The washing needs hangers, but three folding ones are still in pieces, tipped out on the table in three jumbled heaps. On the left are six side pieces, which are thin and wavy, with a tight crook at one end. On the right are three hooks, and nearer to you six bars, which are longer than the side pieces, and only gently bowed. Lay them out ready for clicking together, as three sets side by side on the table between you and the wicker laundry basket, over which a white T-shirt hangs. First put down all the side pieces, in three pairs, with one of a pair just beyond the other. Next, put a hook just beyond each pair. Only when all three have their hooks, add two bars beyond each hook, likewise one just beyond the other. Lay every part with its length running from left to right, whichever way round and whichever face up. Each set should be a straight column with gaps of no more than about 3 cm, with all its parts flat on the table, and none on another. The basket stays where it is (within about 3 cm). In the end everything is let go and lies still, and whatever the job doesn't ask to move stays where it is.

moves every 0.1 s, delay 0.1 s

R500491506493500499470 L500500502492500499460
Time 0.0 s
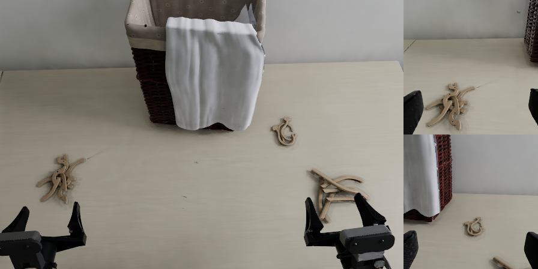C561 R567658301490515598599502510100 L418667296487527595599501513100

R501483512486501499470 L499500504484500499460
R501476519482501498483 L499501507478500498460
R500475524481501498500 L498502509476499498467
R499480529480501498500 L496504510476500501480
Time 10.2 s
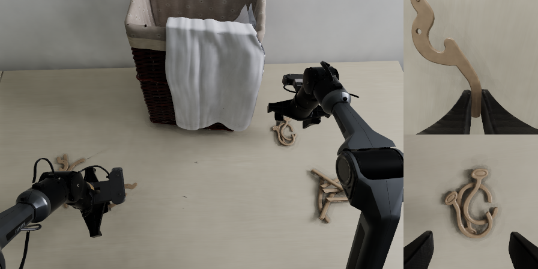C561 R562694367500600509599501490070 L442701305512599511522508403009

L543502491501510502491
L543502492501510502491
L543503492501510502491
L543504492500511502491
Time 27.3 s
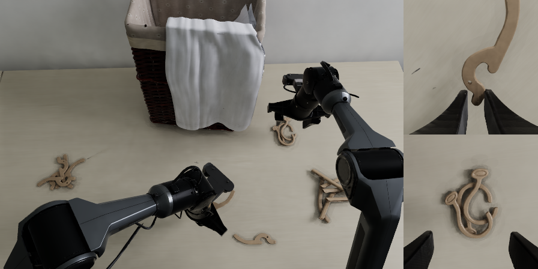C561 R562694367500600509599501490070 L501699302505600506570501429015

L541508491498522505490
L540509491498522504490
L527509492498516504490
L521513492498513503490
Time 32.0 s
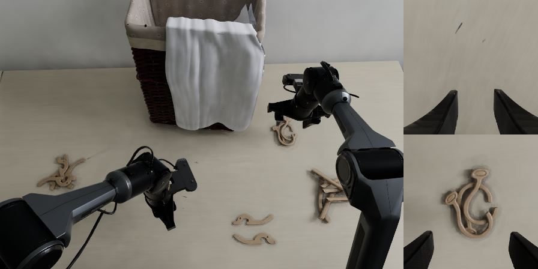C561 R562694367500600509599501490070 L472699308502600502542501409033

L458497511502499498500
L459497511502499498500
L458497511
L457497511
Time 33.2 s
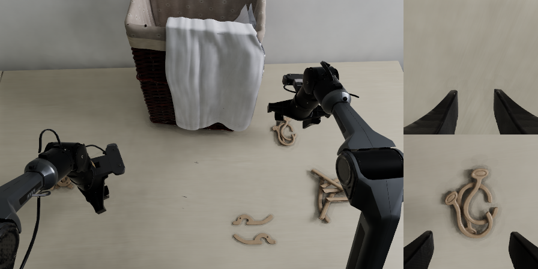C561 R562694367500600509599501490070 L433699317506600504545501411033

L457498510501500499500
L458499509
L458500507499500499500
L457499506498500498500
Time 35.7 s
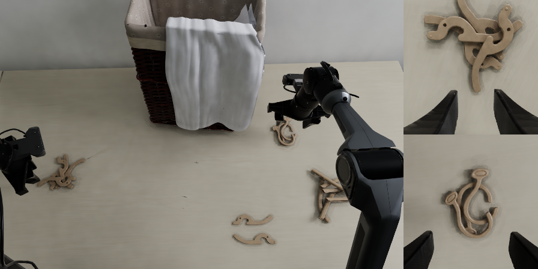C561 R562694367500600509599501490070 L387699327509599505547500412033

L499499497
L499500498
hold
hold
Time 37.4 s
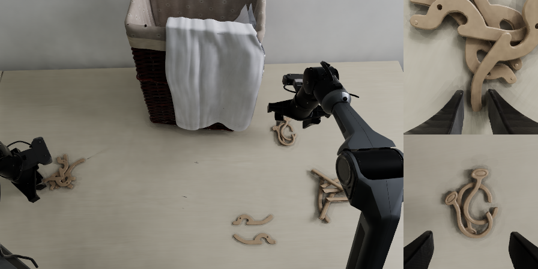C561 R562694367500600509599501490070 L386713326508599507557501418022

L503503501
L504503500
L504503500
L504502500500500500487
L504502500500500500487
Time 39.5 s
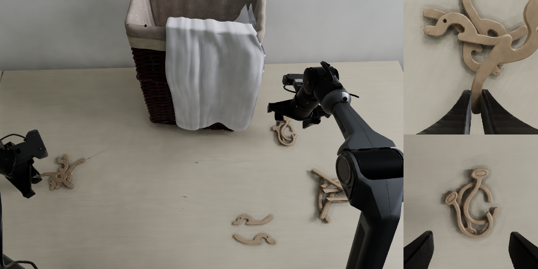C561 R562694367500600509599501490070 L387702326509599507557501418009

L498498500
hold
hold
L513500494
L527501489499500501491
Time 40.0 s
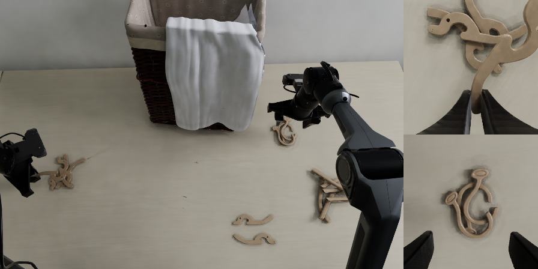C561 R562694367500600509599501490070 L387701326508599508557502418009

L537502485
L541504484
L541504484500499501491
L540503485
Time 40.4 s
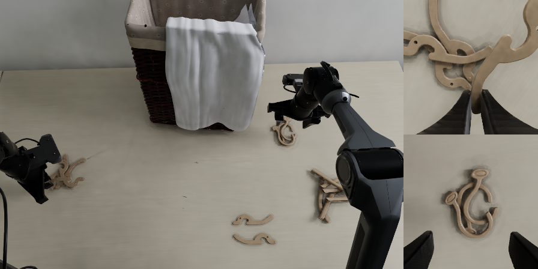C561 R562694367500600509599501490070 L399700321508600506557500418009

L540503485500498502491
L540503485
L540504484500499502491
L540504484499499501491
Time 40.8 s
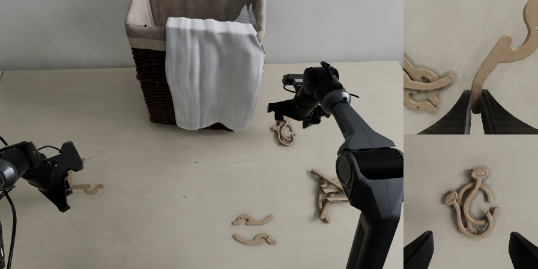C561 R562694367500600509599501490070 L413700316507600505558500419009

L540503484
L540503484500498501491
L540503483
L540503483500498501491
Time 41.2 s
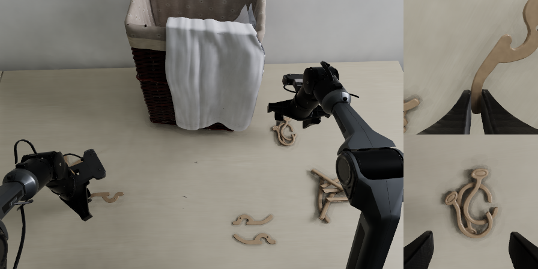C561 R562694367500600509599501490070 L426701311505600504558500419009

L539503484
L540503484499499501491
L541503483
L540503483499498501491
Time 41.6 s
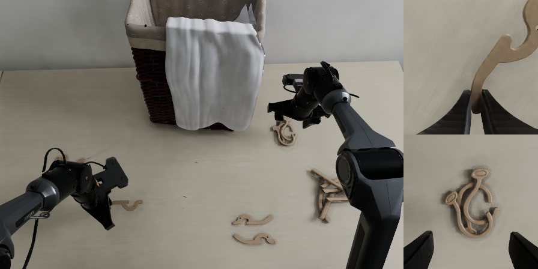C561 R562694367500600509599501490070 L441701305504600502559500419009

L540503482
L540503482
L540503483499499501492
L540503483498499501491
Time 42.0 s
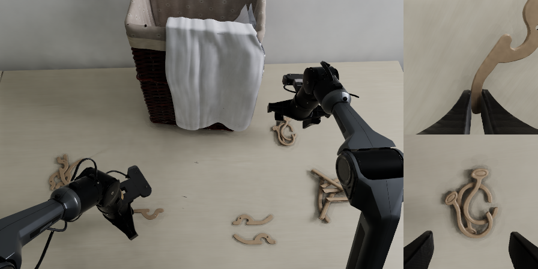C561 R562694367500600509599501490070 L453701300503600502560500420009

L541503484
L540504483498498502491
L539506482497498502491
L539507481497498502491
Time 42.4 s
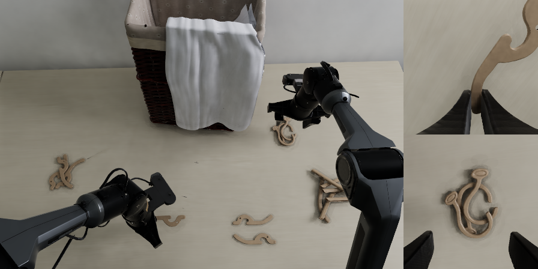C561 R562694367500600509599501490070 L467700296503600502560500420009

L539507481497499502491
L536512482498499502491
L532515485498499502492
L526517487
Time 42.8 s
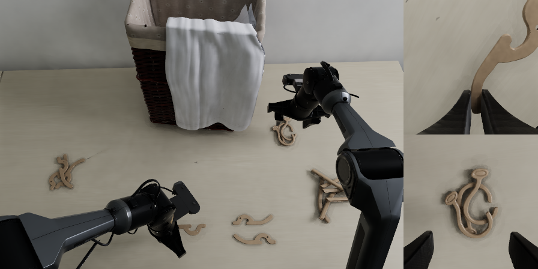C561 R562694367500600509599501490070 L481703290501600500561499421009

L522515490
L517512493
L511513496
L506515499
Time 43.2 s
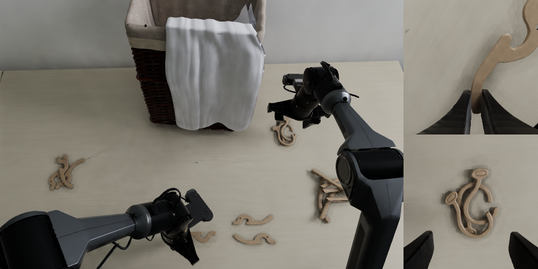C561 R562694367500600509599501490070 L485705287499600499561499421009

L504516500
L503515499
L501515498
L500514498
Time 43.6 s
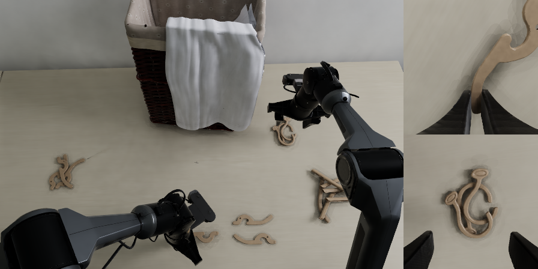C561 R562694367500600509599501490070 L487709288500600499561499421009

L499513497
L499512497
L499510497
L499509497
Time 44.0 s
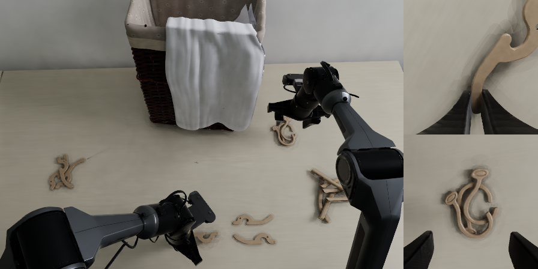C561 R562694367500600509599501490070 L487710288500600499561499421009

L499508497
L499508497
L499507497499500501514
L499506497499500501508
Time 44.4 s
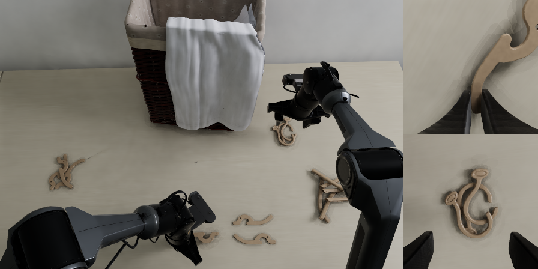C561 R562694367500600509599501490070 L487711288500600499561499421010

L500505497499500501505
L500503498
hold
hold
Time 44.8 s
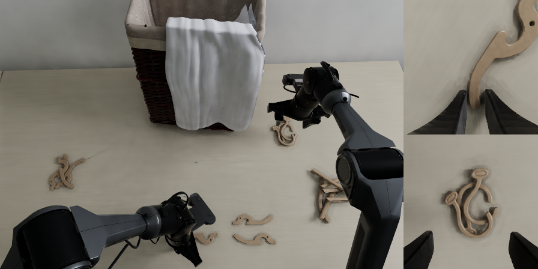C561 R562694367500600509599501490070 L487712287499600499561499421017

hold
L499485500
L498470500500499500500
L490462505500493500500
L482459510500487500500
L473469515500480500517
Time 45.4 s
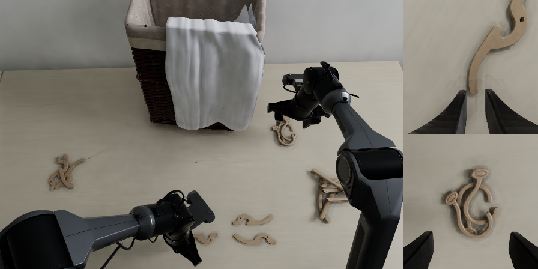C561 R562694367500600509599501490070 L486705287499600498564499423017

L467478518501476501517
L464488517500474501509
L462493517500474501500
L462495518501475501500
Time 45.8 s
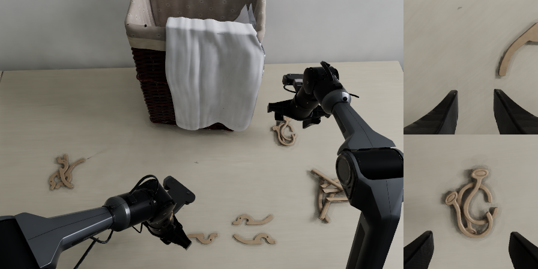C561 R562694367500600509599501490070 L476699292500600498581499442033

L463496518501475501500
L464496519501475501500
L464496519501475501500
L463496519502475501500
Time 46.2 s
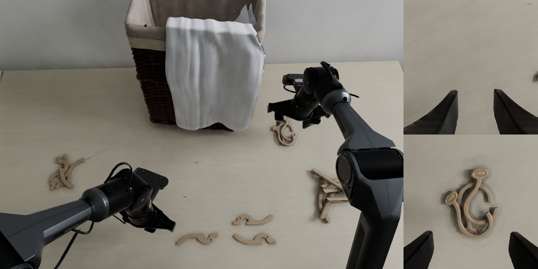C561 R562694367500600509599501490070 L463699298499600497596500471033

L463496519502475501500
L462496519502475501500
L463496519502475500500
L463496519502475500500
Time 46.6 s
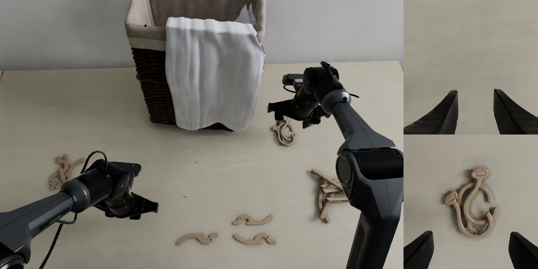C561 R562694367500600509599501490070 L452699302499600496600501496033

L463496519502475501500
L463496519502475501500
L463496519503475501500
L463496520503475501500
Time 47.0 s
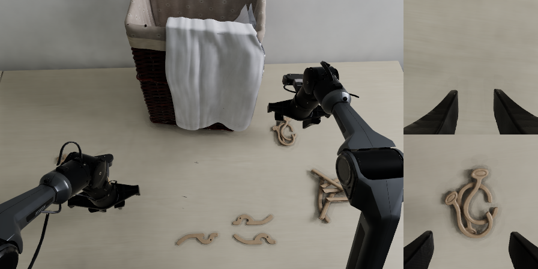C561 R562694367500600509599501490070 L441699307499600496597502525033

L463496522502475501500
L462496522502475501500
L462497521501475501500
L462498519501475501500
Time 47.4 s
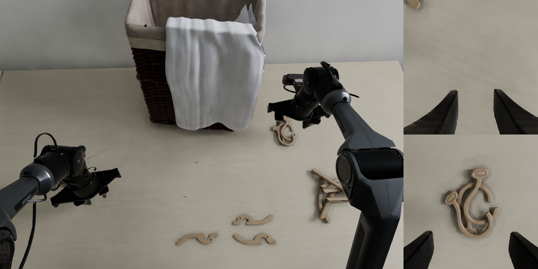C561 R562694367500600509599501490070 L429699313500600498586501552033

L462498519501475501500
L473498513501483501500
L475497512500485501500
L476497511500486501500
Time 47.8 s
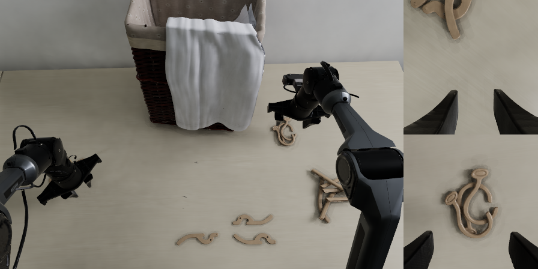C561 R562694367500600509599501490070 L419699318500600499570500571033

L475498511500485501500
L482498506500489501500
L484498505499491501500
L485497505499492501500
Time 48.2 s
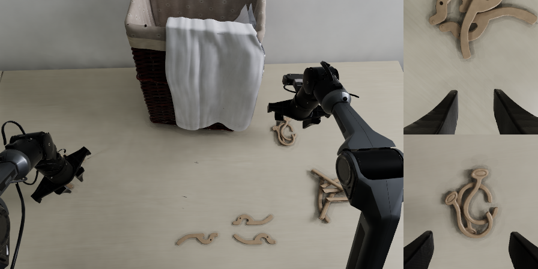C561 R562694367500600509599501490070 L413699321500600500559500581033

L485497505499492501500
L486497504499493501500
L487498503499494501500
L487498503499494501500
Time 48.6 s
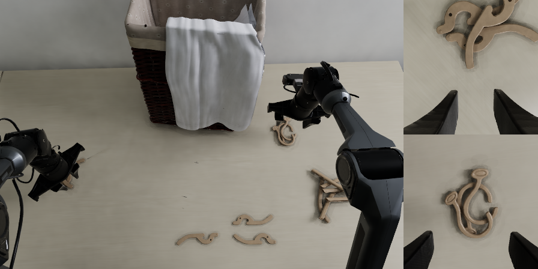C561 R562694367500600509599501490070 L410699322500600500552500585033

L487498503499494501500
L489497502499495501500
L491497501499497501500
L494498500
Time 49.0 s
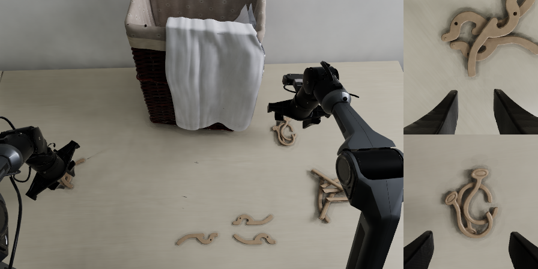C561 R562694367500600509599501490070 L408699323500600500547500588033

L495498500
L495498499
L495497500
L496498499
L497499500
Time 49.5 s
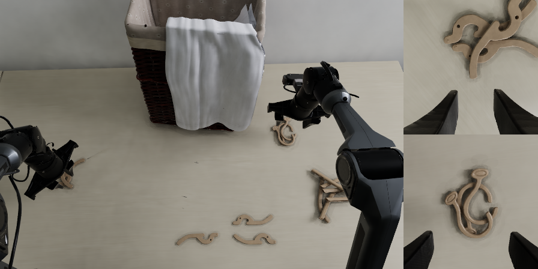C561 R562694367500600509599501490070 L407698323500600499547501588033

hold
hold
hold
hold
L500513500500500500489
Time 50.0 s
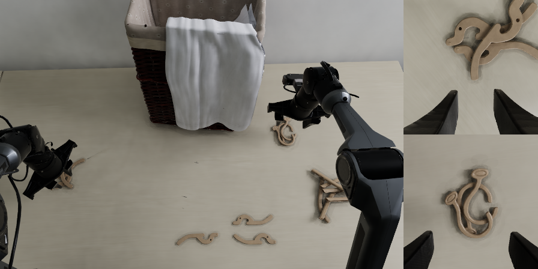C561 R562694367500600509599501490070 L406698323499600499547501589033

L500525500500500500489
L499535500501500500494
L499539502
L500530502
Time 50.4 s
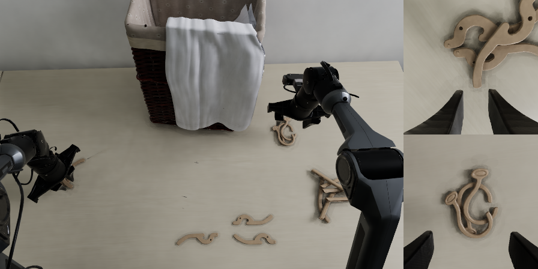C561 R562694367500600509599501490070 L406706323500600497546503589023

L500521502
L501511501
L501507501
L501504500
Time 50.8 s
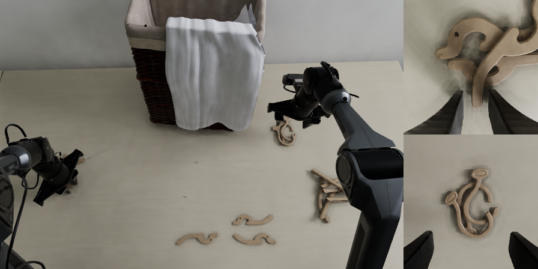C561 R562694367500600509599501490070 L406712323499600498546502589023

L501503500
L501502499
L501502499
L501501499500500500486
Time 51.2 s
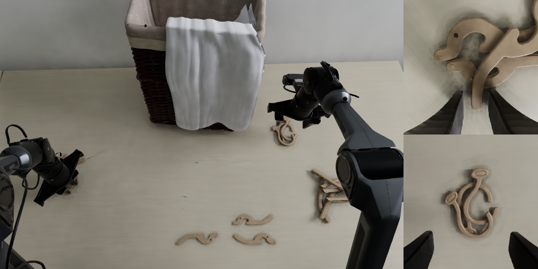C561 R562694367500600509599501490070 L406713323499600499546502589023

L501500500500500500486
L501500500500500500493
hold
L501499500500500500491
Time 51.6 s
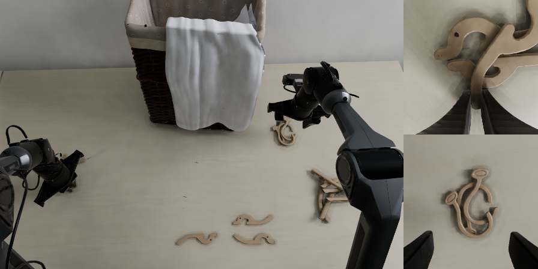C561 R562694367500600509599501490070 L406713323499600499546502589009

L500499500500500500491
L500487500500500500492
L500474499500500500492
L500463500500500500492
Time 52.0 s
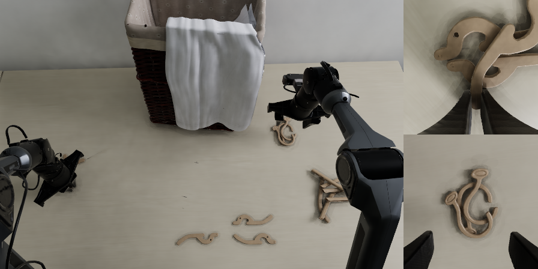C561 R562694367500600509599501490070 L406712323499600499546502589008

L500458501
L500470502
L500482501
L500491501
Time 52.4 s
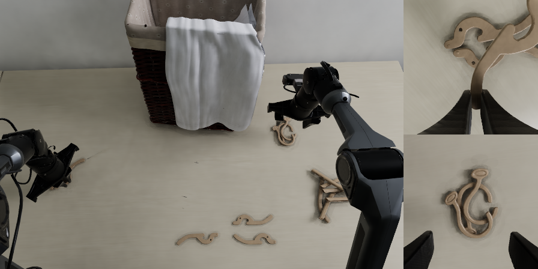C561 R562694367500600509599501490070 L406702323499600498546502589008

L500493502
L500493502
L499493502
L499495502
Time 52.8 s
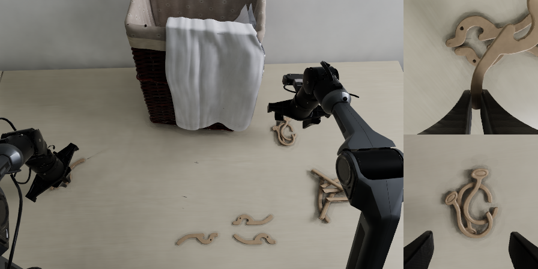C561 R562694367500600509599501490070 L406701323500600498546502589008

L500497501
hold
hold
hold
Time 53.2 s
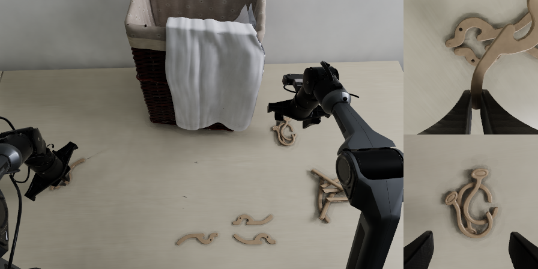C561 R562694367500600509599501490070 L406700323499600499546501589008

hold
L511500496500508500492
L522501492500517500492
L531502488500523500492
L535504487500526500492
L535503487500526500492
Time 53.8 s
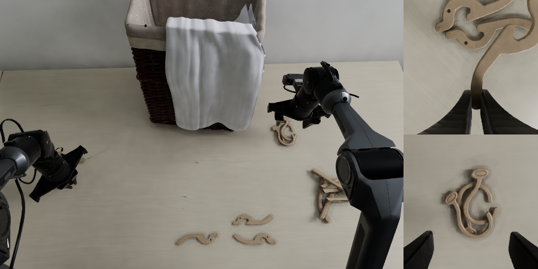C561 R562694367500600509599501490070 L414700320499600498562502578008

L534503488500527500492
L534503488500527500492
L534503488500527500492
L535504488500526500492
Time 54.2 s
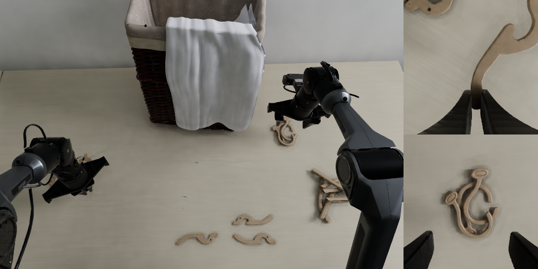C561 R562694367500600509599501490070 L426700316499600497582502557008

L534503488500526500492
L534503487500526500492
L534503487501526499492
L534503487501526499492
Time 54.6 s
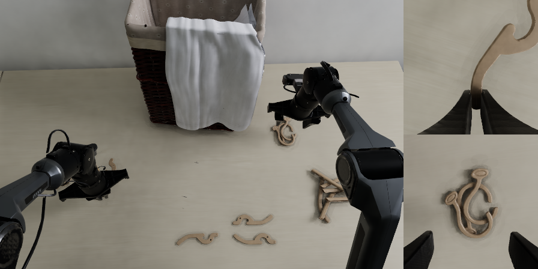C561 R562694367500600509599501490070 L436700313499600497593502536008

L534503487500527499492
L535503487500527499492
L535504487500526499492
L535504487500526499492
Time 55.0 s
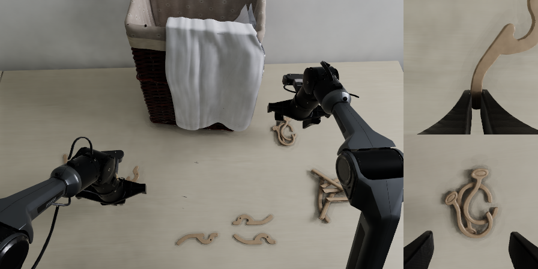C561 R562694367500600509599501490070 L447700310498600498600502507008

L535504488500526499492
L536504488500526499492
L536504488500526499492
L536505487499525499492
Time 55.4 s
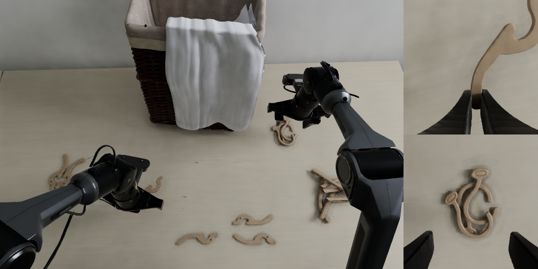C561 R562694367500600509599501490070 L458700306499600499598501479008

L536505487499525499492
L535505487499526500492
L535505486499526500492
L535507486499526500492
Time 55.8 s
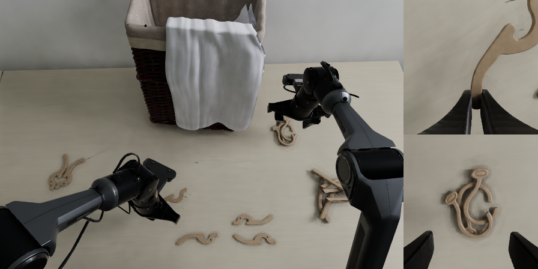C561 R562694367500600509599501490070 L470700303500600500588500452008

L534509485498526500492
L529515487498523501492
L523518489498519501492
L518519491499514501492
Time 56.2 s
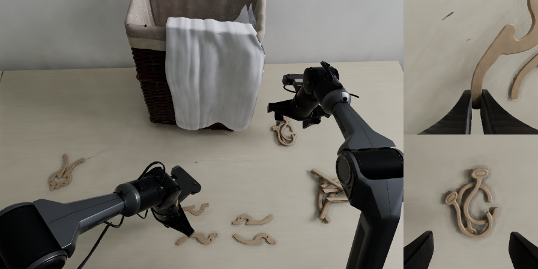C561 R562694367500600509599501490070 L481703299500600499571500429008

L512515494499510500492
L508515497499506499492
L505515499500503499492
L504516499
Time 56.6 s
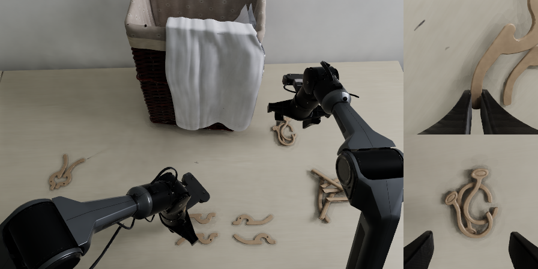C561 R562694367500600509599501490070 L484706298499600499565499424008

L502516498
L500516497
L499515497
L499513497
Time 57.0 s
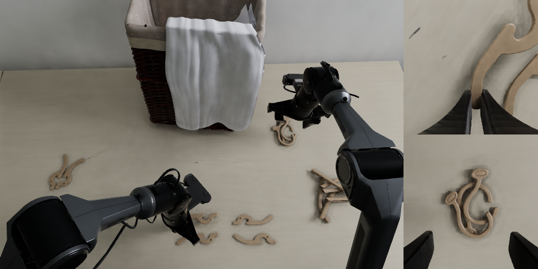C561 R562694367500600509599501490070 L485709298500600499565499424008

L499512497
L499510497
L499509496
L499508496
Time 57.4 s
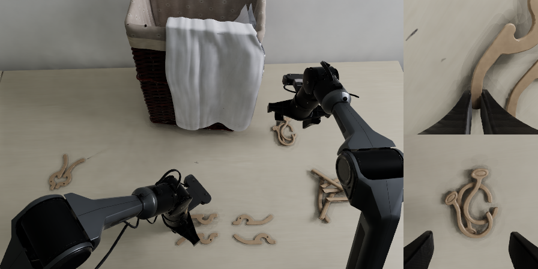C561 R562694367500600509599501490070 L485710298500600499565499424008

L499508496
L499507496498501501514
L499507497499501501509
L499505497499501501505
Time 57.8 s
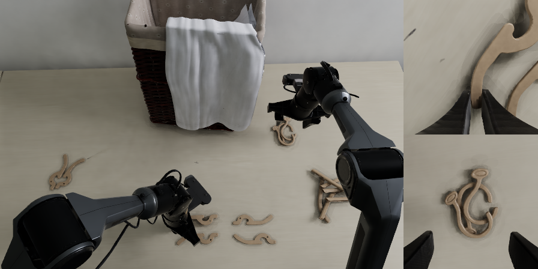C561 R562694367500600509599501490070 L485711298500600499565499424013

L499503498
hold
hold
hold
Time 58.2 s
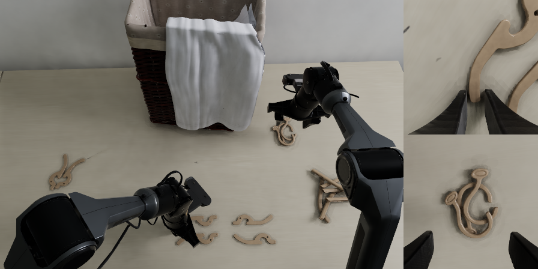C561 R562694367500600509599501490070 L485712297499600498564499423016

hold
L495480503
L489461505
L478459513
L469466519
L465477523
